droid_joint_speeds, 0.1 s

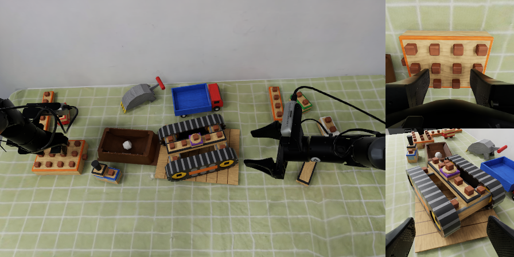R joints -3 110 -47 -89 -63 38, 341 -113 106, 26 88 -41, 96 -28 0, 77. L joints 22 109 -70 -7 45 24, 370 417 60, 18 1 -98, -1 100 0, 57. Camera 13 -3 711, 54 5 -84, 1 -100 -5

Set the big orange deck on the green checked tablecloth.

[0.00, 0.00, 0.00, 0.00, 0.00, 0.00, 0.23, -0.01, 0.05, 0.01, -0.01, -0.06, 0.00, 0.42]
